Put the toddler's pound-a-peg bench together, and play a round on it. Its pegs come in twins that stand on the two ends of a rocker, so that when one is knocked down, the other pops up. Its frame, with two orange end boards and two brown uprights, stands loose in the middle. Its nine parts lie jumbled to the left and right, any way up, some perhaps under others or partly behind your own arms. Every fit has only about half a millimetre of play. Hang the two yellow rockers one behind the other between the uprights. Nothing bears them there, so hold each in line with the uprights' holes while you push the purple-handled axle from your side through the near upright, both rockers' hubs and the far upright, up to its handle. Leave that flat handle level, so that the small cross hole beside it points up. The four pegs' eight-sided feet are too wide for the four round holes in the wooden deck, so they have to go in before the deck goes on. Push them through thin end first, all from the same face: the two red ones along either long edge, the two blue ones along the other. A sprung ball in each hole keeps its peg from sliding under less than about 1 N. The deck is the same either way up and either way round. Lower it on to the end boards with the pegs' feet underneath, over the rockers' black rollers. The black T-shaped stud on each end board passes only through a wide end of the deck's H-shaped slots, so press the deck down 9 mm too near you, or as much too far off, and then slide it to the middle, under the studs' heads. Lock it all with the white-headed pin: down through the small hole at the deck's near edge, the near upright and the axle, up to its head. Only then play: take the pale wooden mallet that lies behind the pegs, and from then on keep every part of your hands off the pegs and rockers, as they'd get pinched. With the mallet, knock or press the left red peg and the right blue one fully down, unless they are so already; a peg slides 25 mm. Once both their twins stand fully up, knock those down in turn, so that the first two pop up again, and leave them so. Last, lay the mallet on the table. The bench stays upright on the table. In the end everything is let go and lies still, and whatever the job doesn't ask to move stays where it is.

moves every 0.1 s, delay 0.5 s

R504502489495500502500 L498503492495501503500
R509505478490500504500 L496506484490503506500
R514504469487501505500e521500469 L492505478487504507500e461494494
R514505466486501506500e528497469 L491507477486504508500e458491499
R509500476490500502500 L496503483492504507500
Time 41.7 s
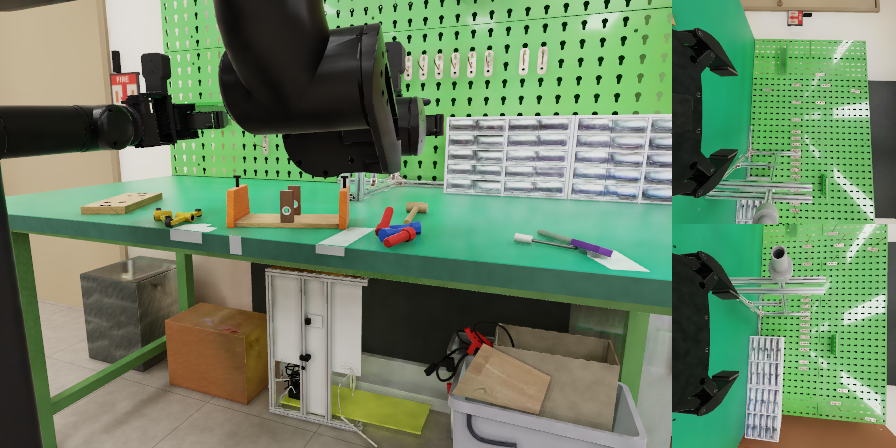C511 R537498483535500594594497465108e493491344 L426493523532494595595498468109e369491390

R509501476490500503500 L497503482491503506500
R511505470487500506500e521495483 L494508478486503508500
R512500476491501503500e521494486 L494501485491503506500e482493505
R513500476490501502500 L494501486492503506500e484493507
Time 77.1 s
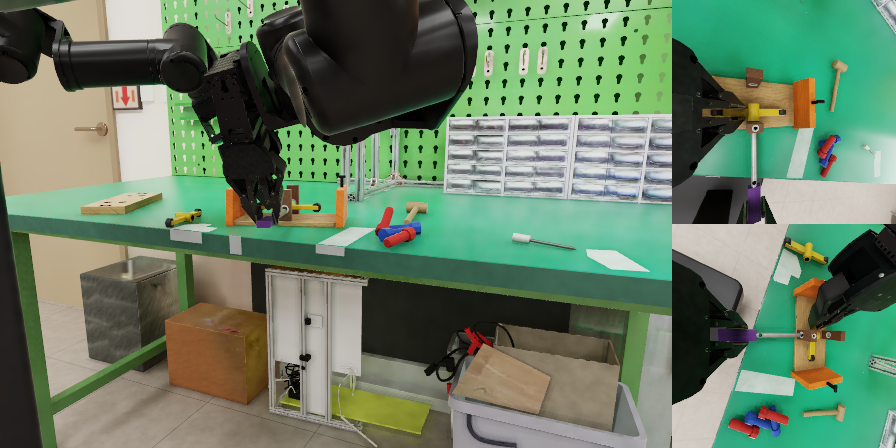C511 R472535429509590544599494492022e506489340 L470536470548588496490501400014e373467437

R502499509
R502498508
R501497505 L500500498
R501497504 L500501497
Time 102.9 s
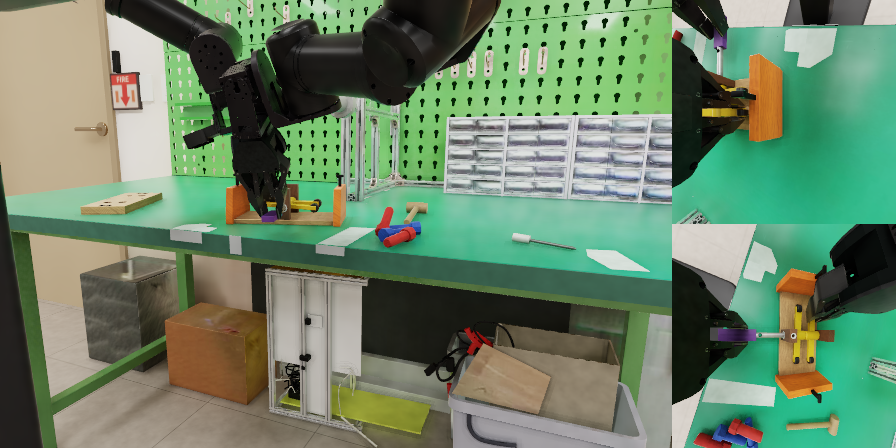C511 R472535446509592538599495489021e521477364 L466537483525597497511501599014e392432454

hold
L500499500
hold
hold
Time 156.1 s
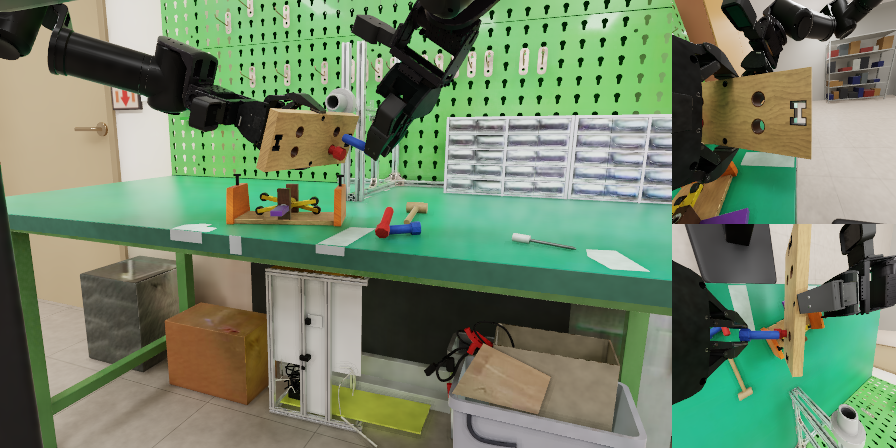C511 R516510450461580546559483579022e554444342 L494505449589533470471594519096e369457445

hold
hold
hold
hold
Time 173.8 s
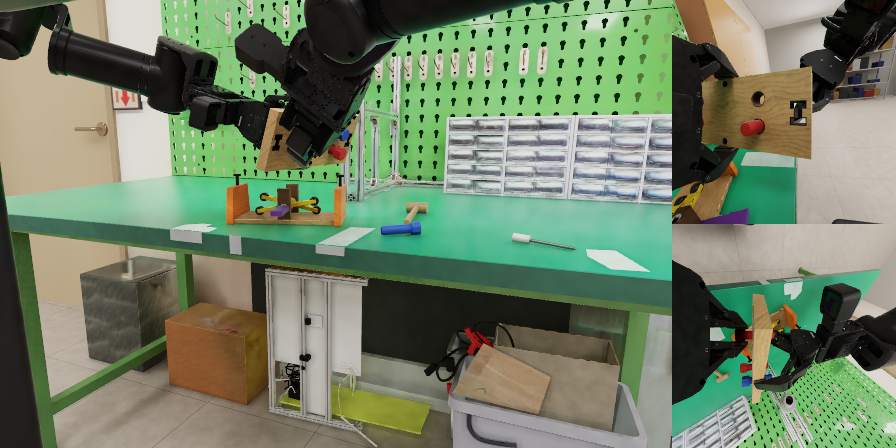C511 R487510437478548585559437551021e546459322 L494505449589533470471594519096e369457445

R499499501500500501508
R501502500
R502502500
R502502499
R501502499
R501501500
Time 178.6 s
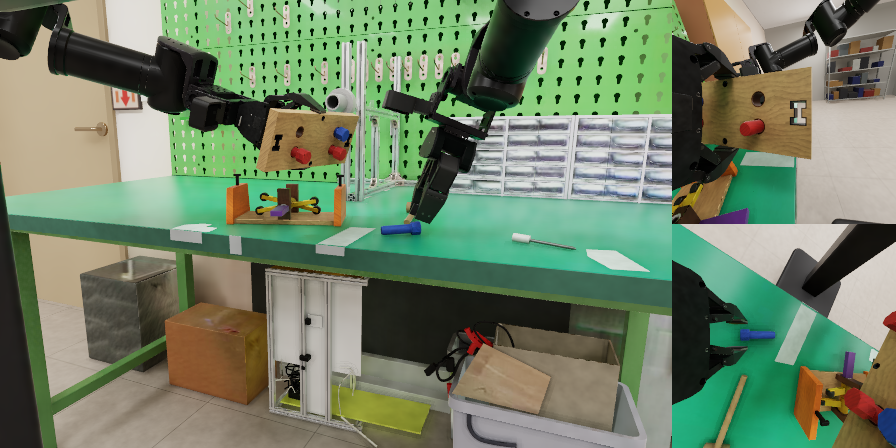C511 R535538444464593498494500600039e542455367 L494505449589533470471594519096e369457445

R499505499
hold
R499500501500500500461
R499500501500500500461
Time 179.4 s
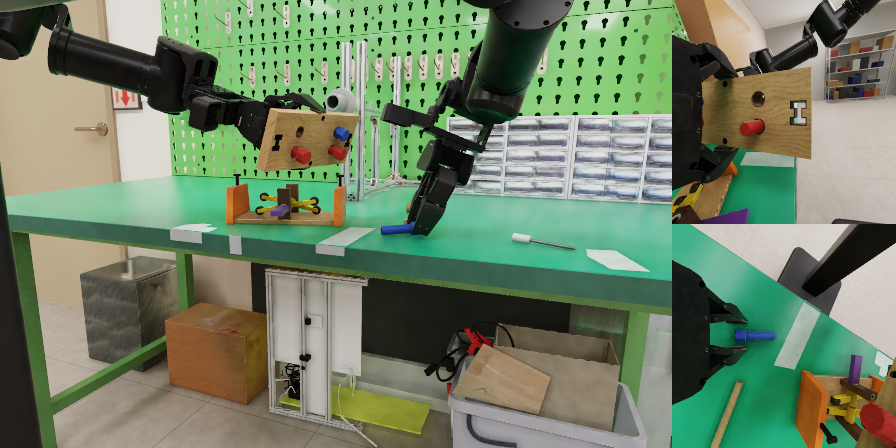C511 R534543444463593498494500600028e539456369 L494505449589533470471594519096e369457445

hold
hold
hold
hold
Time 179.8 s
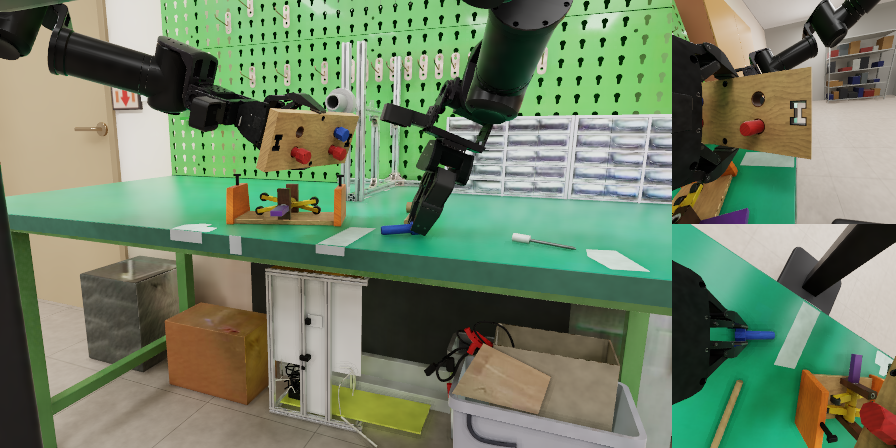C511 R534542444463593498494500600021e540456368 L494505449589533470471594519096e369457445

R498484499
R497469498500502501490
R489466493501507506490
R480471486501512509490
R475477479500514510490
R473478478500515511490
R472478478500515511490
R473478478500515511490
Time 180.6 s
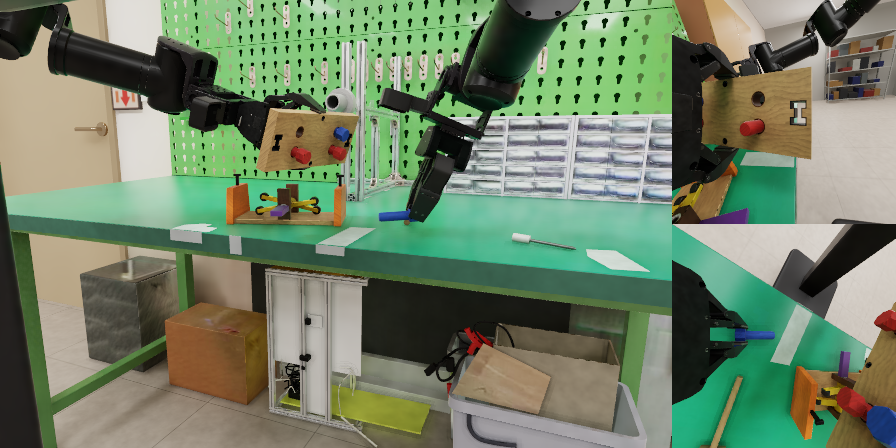C511 R532533443460591500499499600021e544454362 L494505449589533470471594519096e369457445

R473478478500515511490
R473479478500515511490
R473479478499514511490
R474479478499514511490
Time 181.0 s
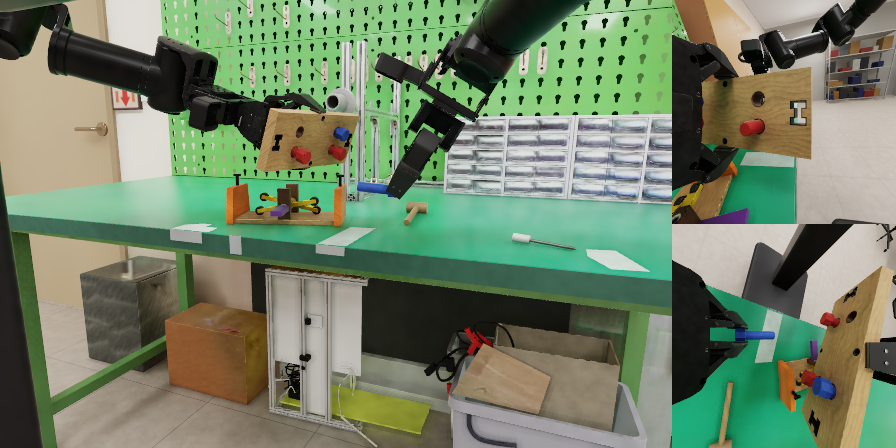C511 R521523436447584511522501598021e550452346 L494505449589533470471594519096e369457445

R482486488500508506490
R489494495e498502494
R491495502500501501490e497506500
R491495503
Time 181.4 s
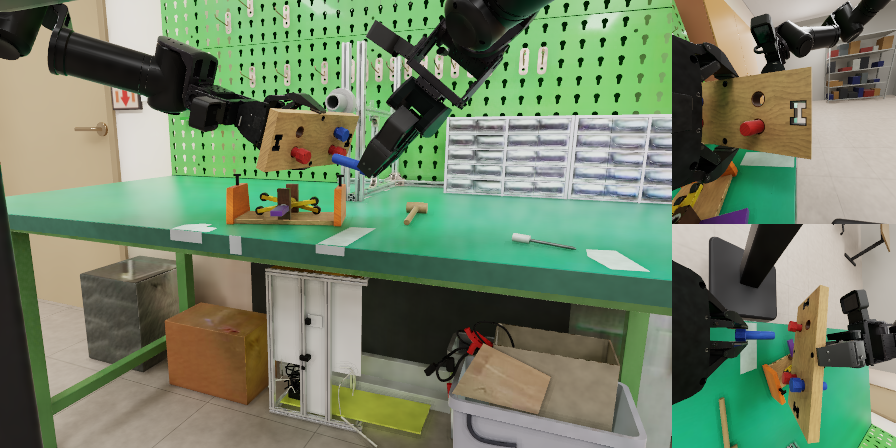C511 R509514429437574525543506590021e553448333 L494505449589533470471594519096e369457445

R492496503
R492496503
R493495503501501501490
R495496503
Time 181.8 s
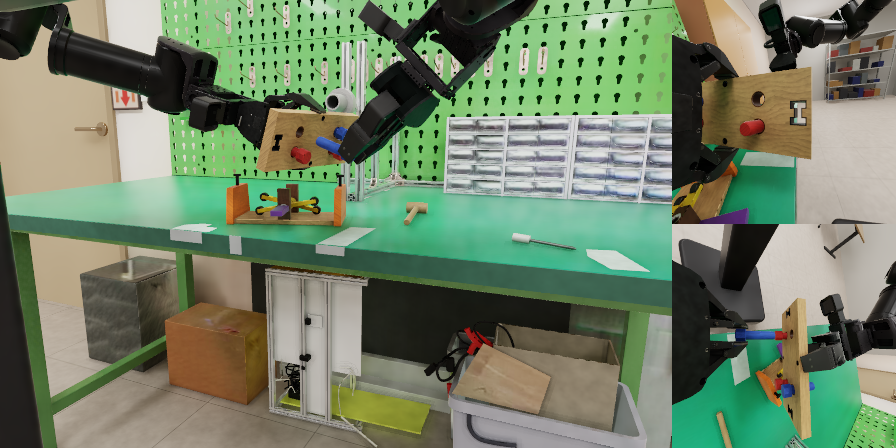C511 R503509427435570530549509586021e554446328 L494505449589533470471594519096e369457445

R497498501
R498499501
hold
hold
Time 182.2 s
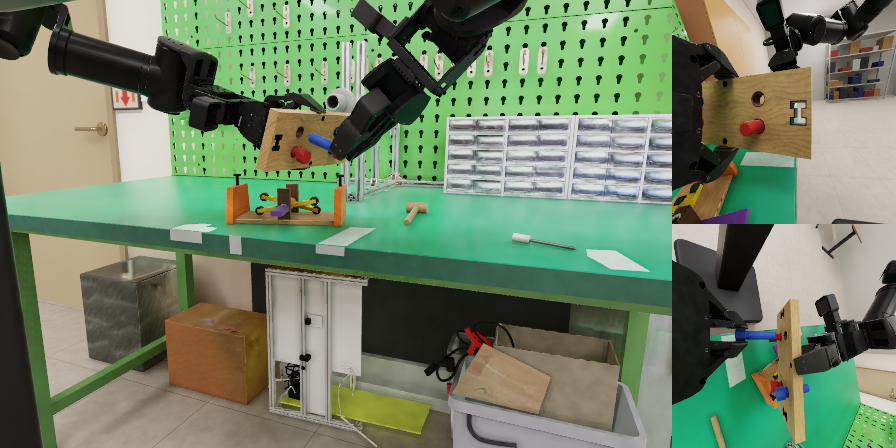C511 R501508428435570531550509586021e553447329 L494505449589533470471594519096e369457445

hold
hold
R496497503
R492496505500499499490
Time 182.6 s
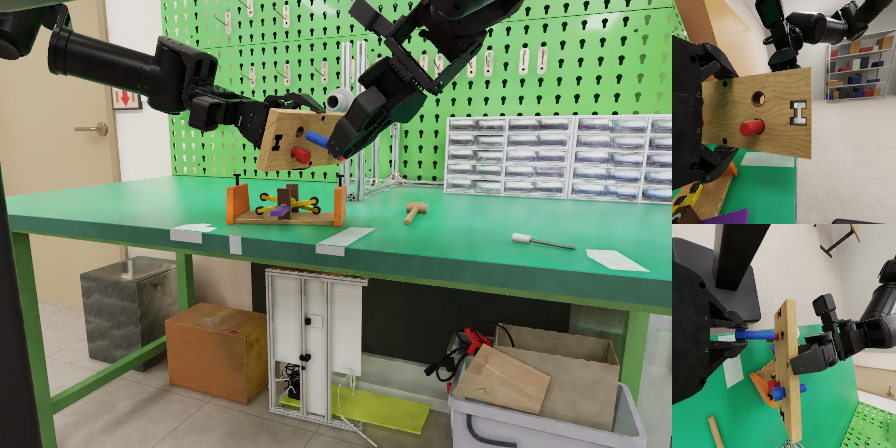C511 R500508428435569531550509586021e553447329 L494505449589533470471594519096e369457445

R493496504
R494497503
R495499502
R496498503
R498498502
R498499501
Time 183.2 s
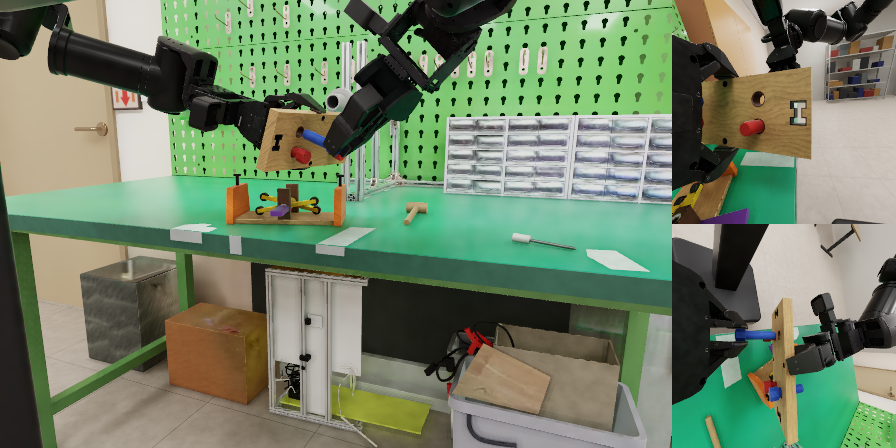C511 R498507429435570531550509586021e553448330 L494505449589533470471594519096e369457445

R497500501
R497500500
R497499500
R497498500
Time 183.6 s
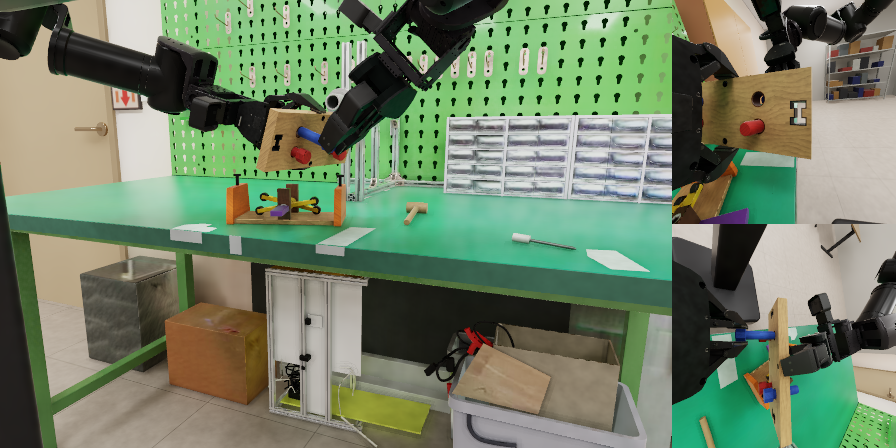C511 R497506430435570530550509586021e553449331 L494505449589533470471594519096e369457445

R498497500
R497497502
R495498503
R496499503
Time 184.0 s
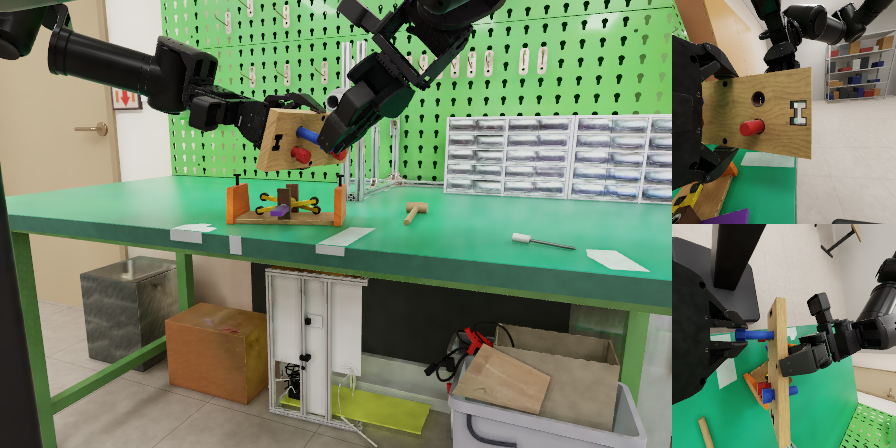C511 R496506430435570530550509586021e553449332 L494505449589533470471594519096e369457445

R497499501
hold
hold
hold
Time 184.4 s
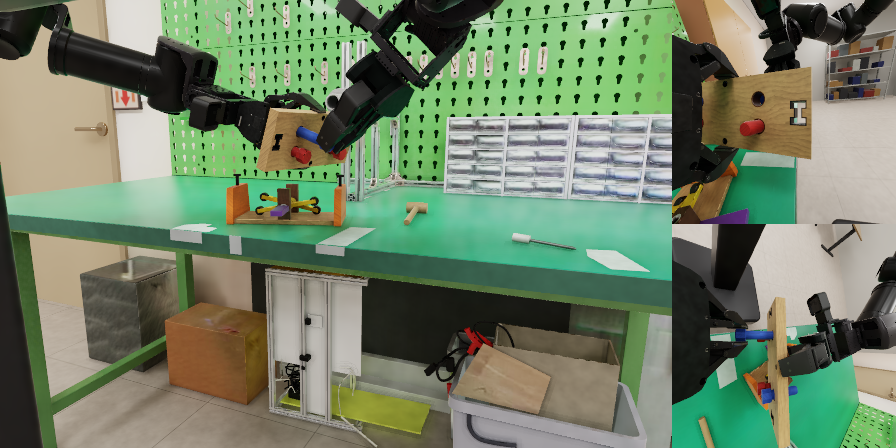C511 R496506431436570530550509586021e553449332 L494505449589533470471594519096e369457445

R496498502
R493496505
R490495506
R490495506
R491495505
R494496504
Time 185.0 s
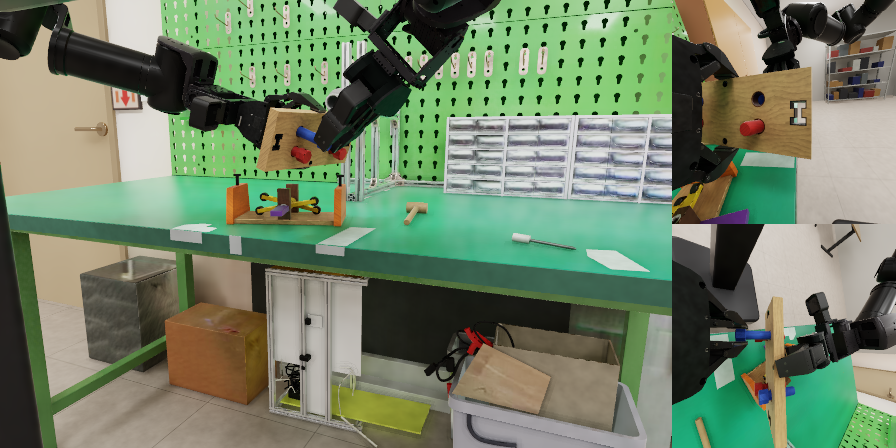C511 R495506431436570530550509586021e552450333 L494505449589533470471594519096e369457445

R495497503
R494496504
R493496505
R492496505
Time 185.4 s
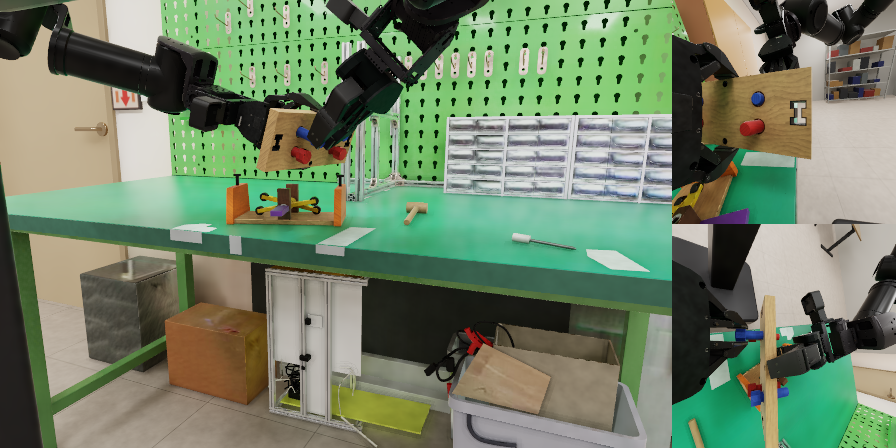C511 R492504433436570530550509586021e552451336 L494505449589533470471594519096e369457445

R495497503
R498498501
hold
hold
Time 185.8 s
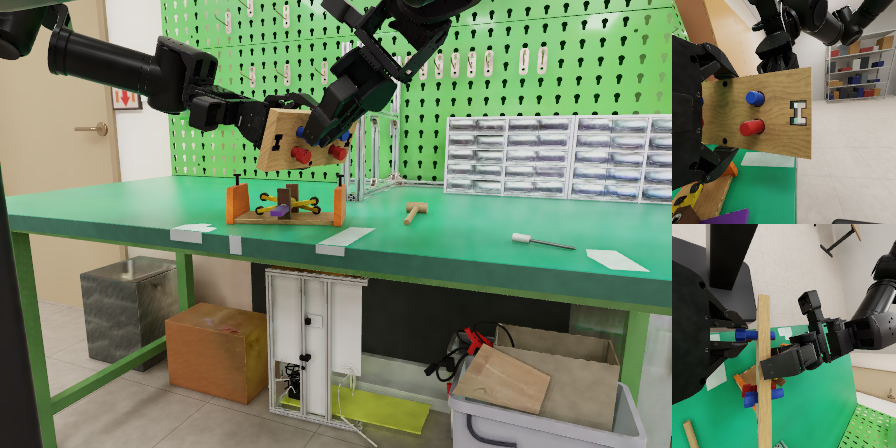C511 R490504434435570530550509586021e551452338 L494505449589533470471594519096e369457445

hold
hold
hold
hold
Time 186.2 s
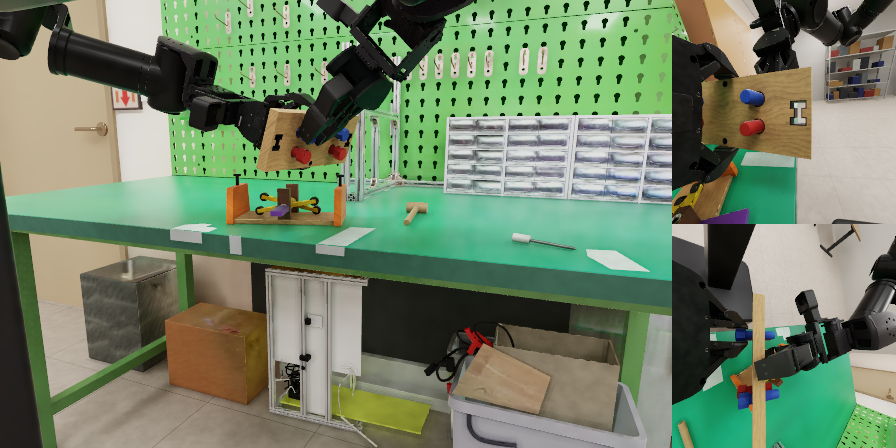C511 R489503435435570530550509586021e551453339 L494505449589533470471594519096e369457445

hold
R499499500500500500514
R499499500500500500511
R500499500500500500509
R501502500
R501502500
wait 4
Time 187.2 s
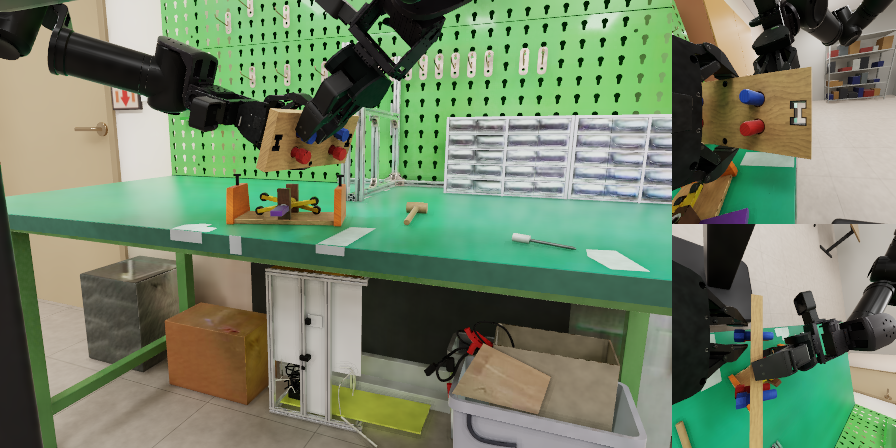C511 R488502435435570530550509586031e551452338 L494505449589533470471594519096e369456445

R513497493 L498501503504504502490
R526493487 L496502507508507504490
R523494491 L499498507506504502490
R524503495498501495500 L499497507506504502490
R530509496496500492500 L496501506508507504490
R535509498495501490500 L497499508509508504490
R534510499495501490500 L497498509509508504490
R534512500495501489500 L496499508509508504490
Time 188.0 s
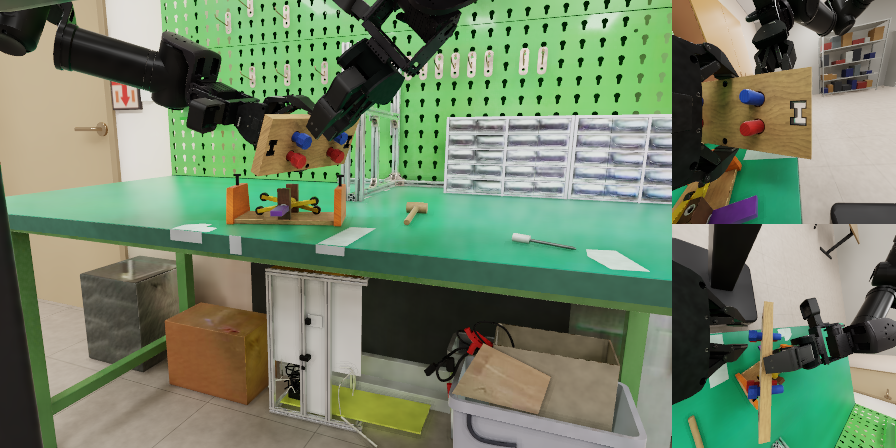C511 R496501432436571530550509586031e553448335 L493506451586540467469591528096e372453447

R534513500495501489500 L497499509509507504490
R532512501495501490500 L497499509510507504490
R532513501495501490500 L497499509510508504490
R532513501495500490500 L496499508509508504490
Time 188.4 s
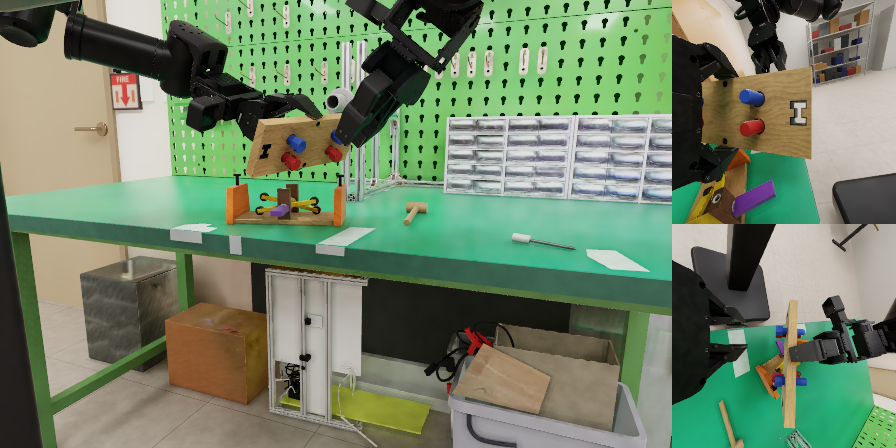C511 R507505431445579525551508586031e554446335 L491507453579548463467585541096e374449449

R532512500495500490500 L497499508509507504490
R533512501495501489500 L496499509509507504490
R532512501495501490500 L496499508509508504490
R531513501495500490500 L496499509509508504490
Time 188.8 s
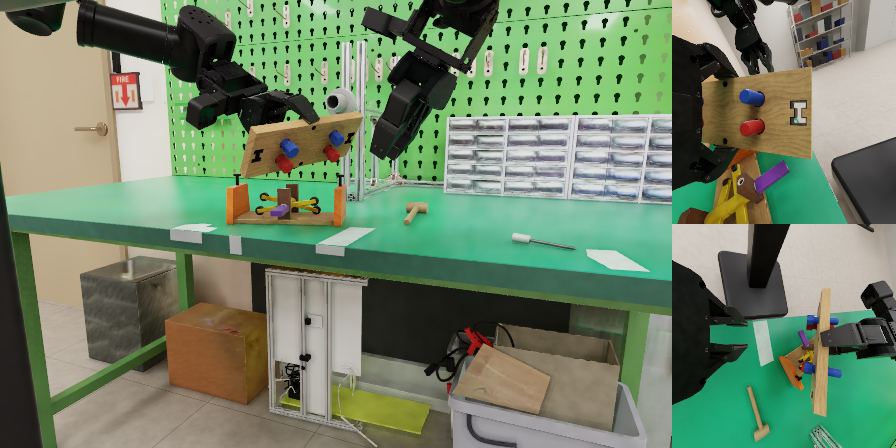C511 R521511430458589519553507584031e555444338 L489508456572558462467576556096e379444452

R533513500495500490500 L497499508510508504490
R531513500495500490500 L496500509510507504490
R532513501495501490500 L496499507509507504490
R532513501494500490500 L496500507509508505490
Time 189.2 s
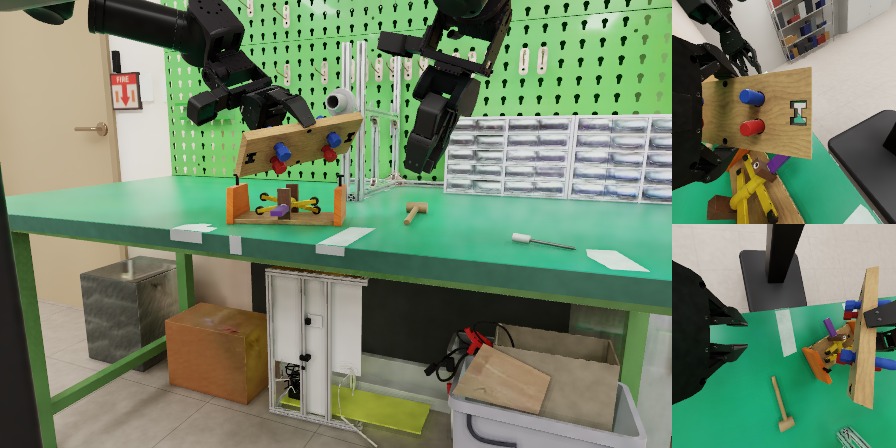C511 R535517430473595512555505584031e555444342 L486509459564567463470566568096e382439453

R531512501495500490500 L497499507509508504490
R531512501495500490500 L497499509509508504490
R532513500494500489500 L495500509510508505490
R530513500495500490500 L496500507509508505490
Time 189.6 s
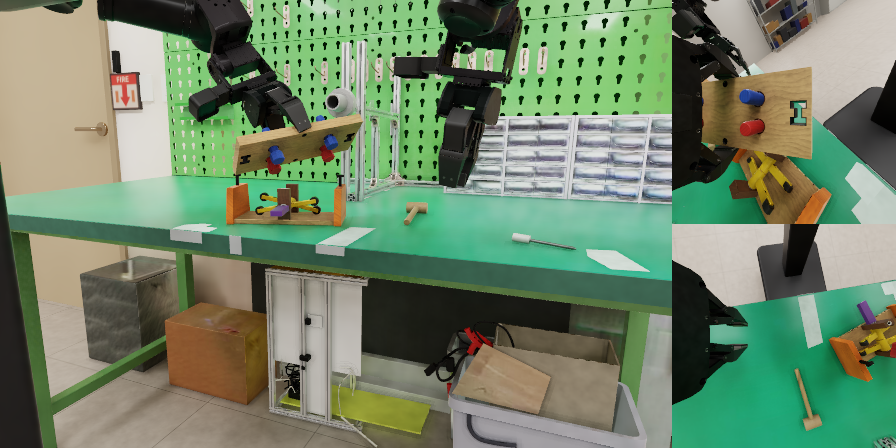C511 R549523429487599505556503583031e554444346 L484510463556576466473555579096e386435454

R527511501496500492500 L495500509511509505490
R527510500496500492500 L494501511513511506490
R515506501497500495500 L493500511514512507490
R503502501 L493500511514512507490
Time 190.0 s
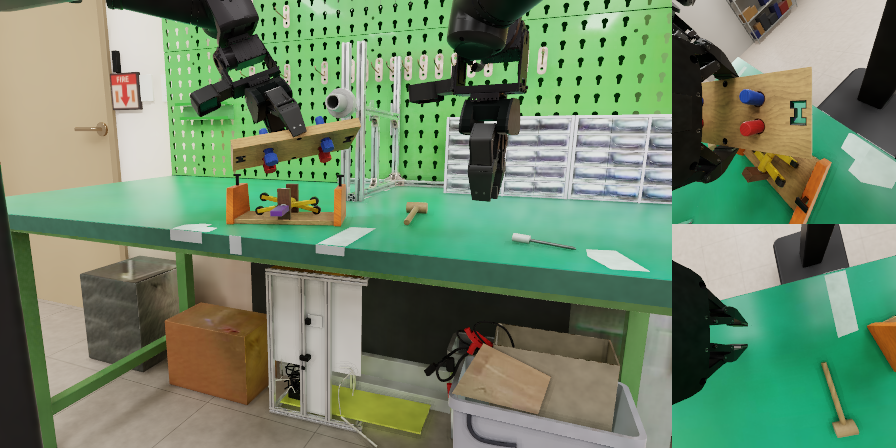C511 R562528429503600496557501582031e552445352 L483510466547584471480542589096e390430455

R500499502 L493500511514512506490
L493501512514511506490
L494507511512510506490
L495512509510509505490
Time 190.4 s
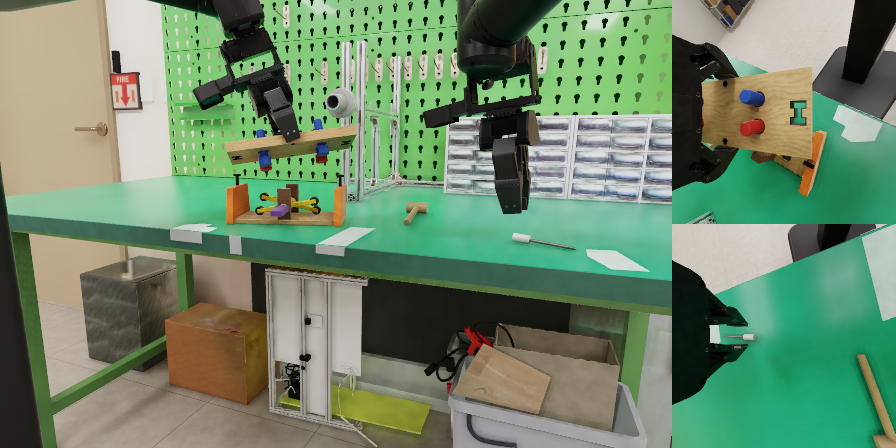C511 R572532428513599491557500582031e551446356 L480511470535591480491525596096e393426455

L496510505506505503490
L498509502503502502490
L500509502
L500510501
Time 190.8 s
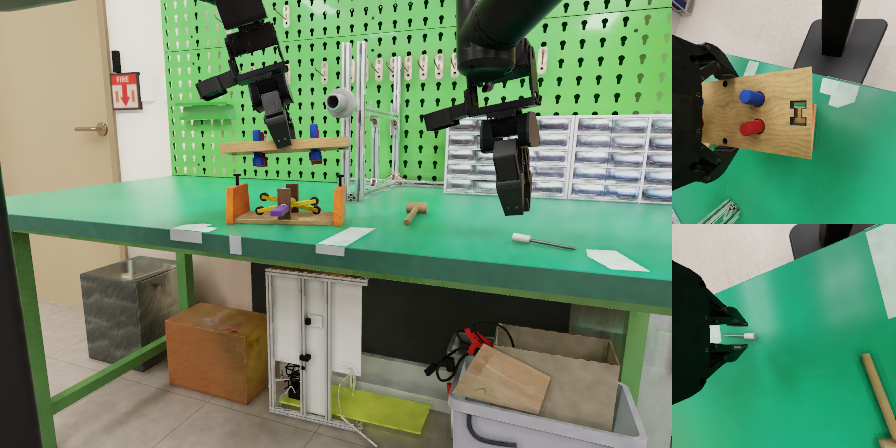C511 R572532429513599491557500582031e551446357 L477513475525597493505506600096e396422455

L500509502
L500508502e499510499
L500508501e498510499
L500508499
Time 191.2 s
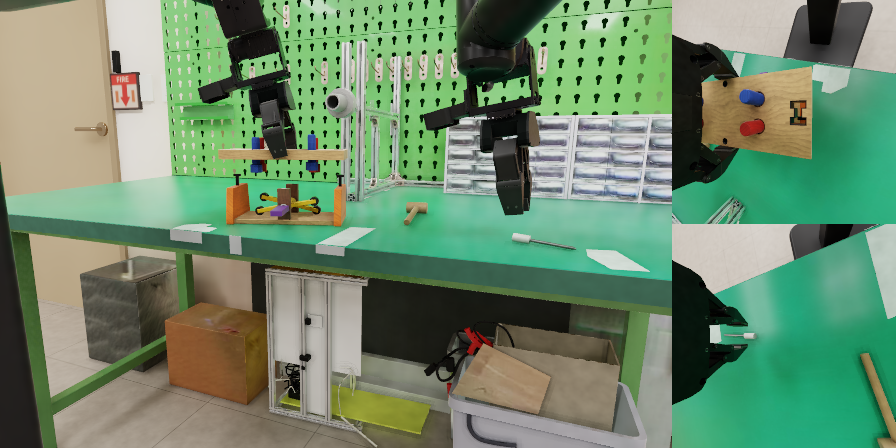C511 R572532429513599491557500582031e551446357 L476517475522598497510501600096e398422454

L499506501
L500503502
L500501502
hold
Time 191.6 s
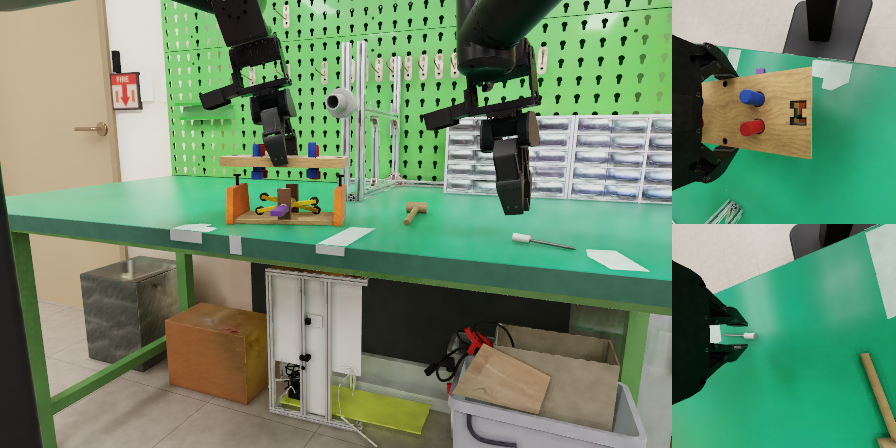C511 R572532429513599491557500582031e551446357 L476520475522598498510500599096e398425454

hold
hold
hold
hold
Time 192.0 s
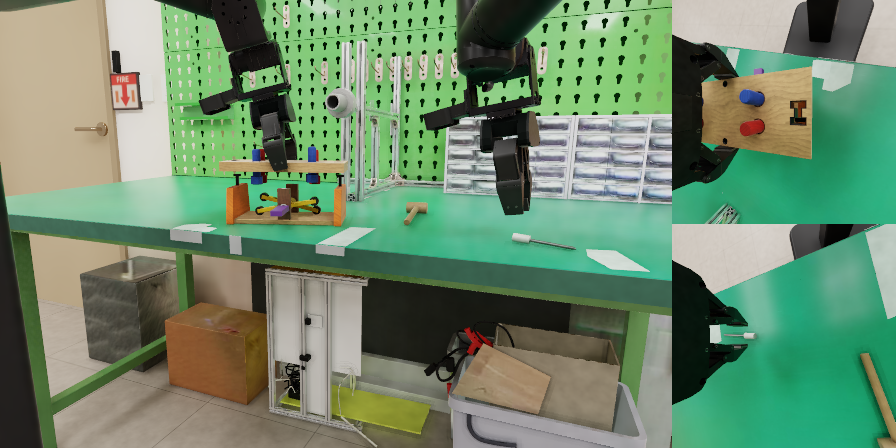C511 R572532429513599491557500582031e550446357 L476521476522598498510500600096e398426454

hold
R500509500500501499500
R500516500499502498500
R499518499499502499500
R499514500499502499500
R499511499
R499510500
R500509499
R499509499
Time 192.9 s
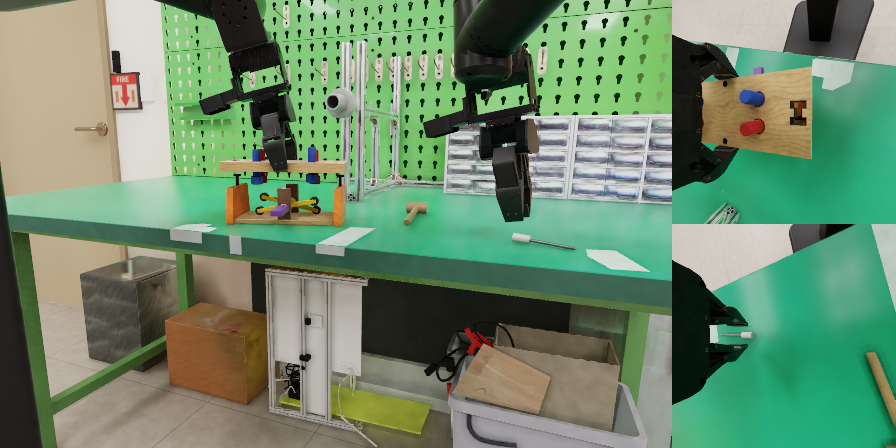C511 R572536429515598490558499581031e549448359 L476521476522598498510500600096e398427454

R499509499
R499509499
R499505500
R498502500
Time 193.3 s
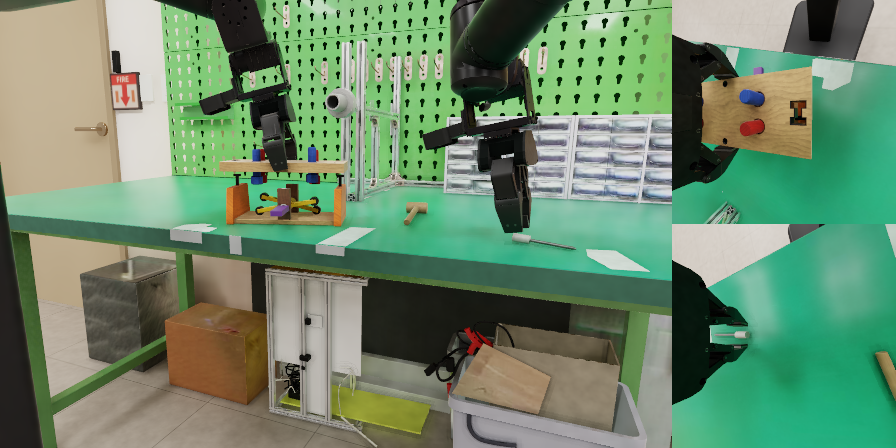C511 R573540429516598489559500581031e548450360 L476521476522598498510500600096e398427454

R499501500500500500469
R499501500500500500469
R499501500500500500479
R499501500500500500488
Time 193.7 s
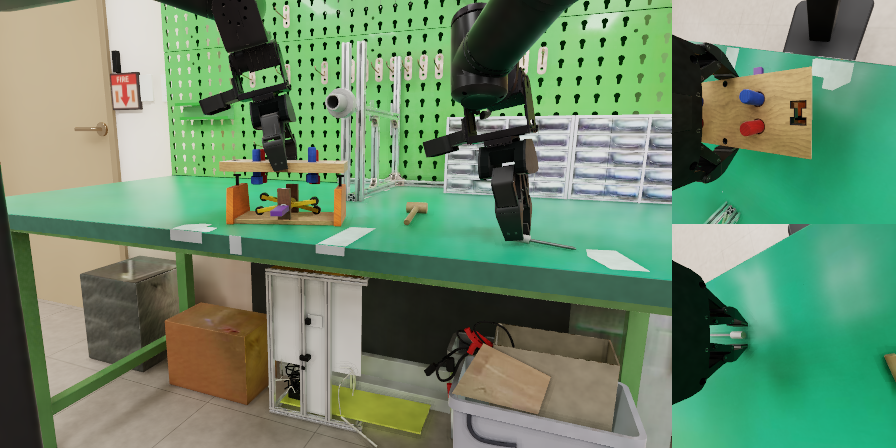C511 R573543429516598489559500581031e547451361 L476521476522598498510500600096e398427454

R499501500500500500488
R499501500500500500488
hold
hold
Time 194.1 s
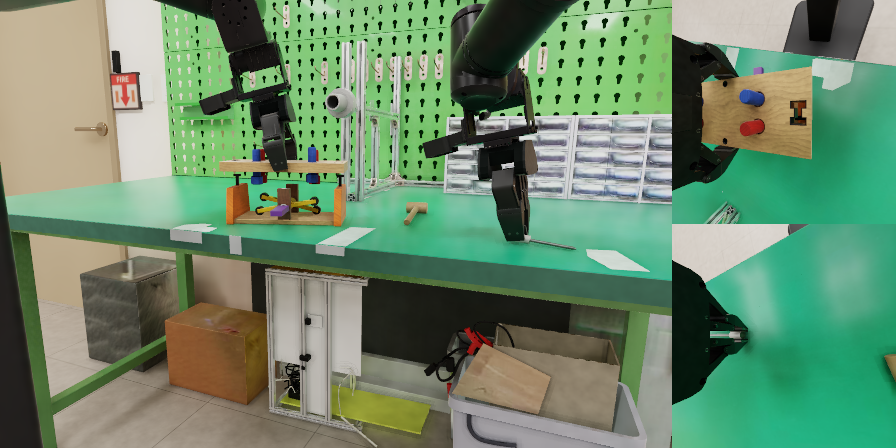C511 R573543429516598489559500581012e547450361 L476521476522598498510500600096e398427454

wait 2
R497485500501500501490
R495470501501501502490
R486469505505504504490
R476477509509506506490
R472485507509504507490
R472487506508505508490
R470487506509506508490
R470487507509505508490
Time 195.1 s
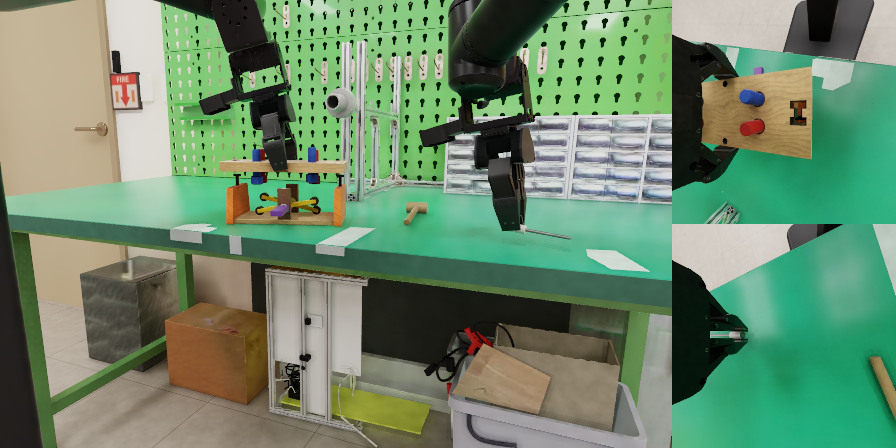C511 R569535429512599491561500579012e549449358 L476521476522598498510500600096e398427454

R469487506509505508490
R468486507509506508490
R469487506509506508490
R469488506509506508490
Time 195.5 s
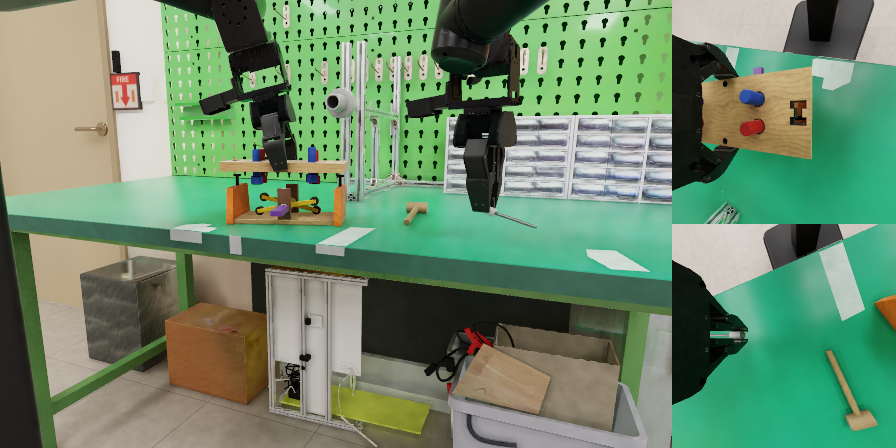C511 R556530433501600503567497574012e550449353 L476521476522598498510500600096e398427454

R468488506509506509490
R469488506508505509490
R468488506509505508490
R466487507509506508490
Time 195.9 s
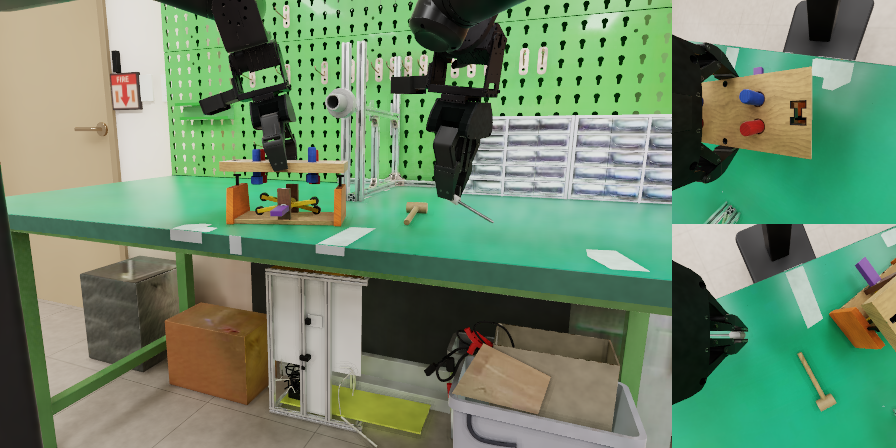C511 R543525436490598517573496568012e550452349 L476521476522598498510500600096e398427454

R466488506508505509490
R467488507509505509490
R467488507509506509490
R467488505509506509490
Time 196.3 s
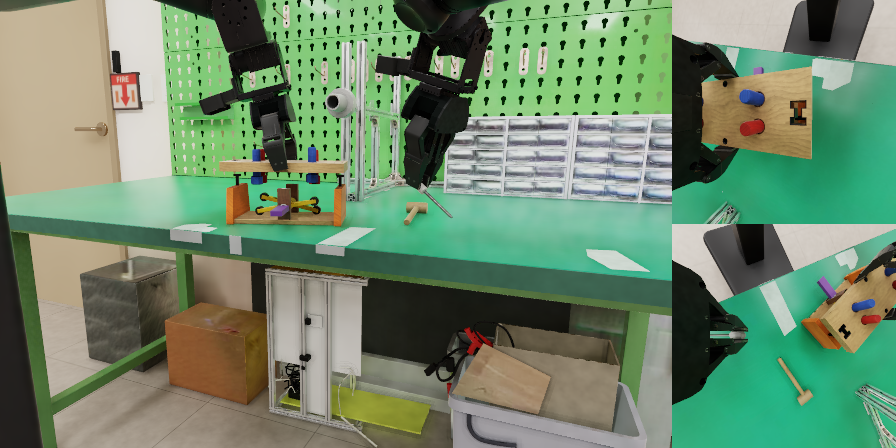C511 R530521439481594530579496561012e547458344 L476521476522598498510500600096e398427454

R467488506509506509490
R466488506509506509490
R467488506508505509490
R466488505508505509490
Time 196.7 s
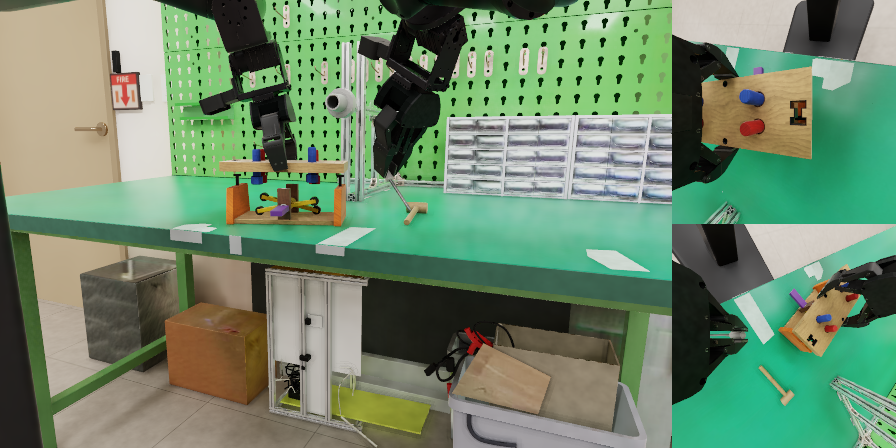C511 R516516442474586543584498554012e541467341 L476521476522598498510500600096e398427454

R466488506509506509490
R466488505509505509490
R469488506509505509490
R473489506508505508490
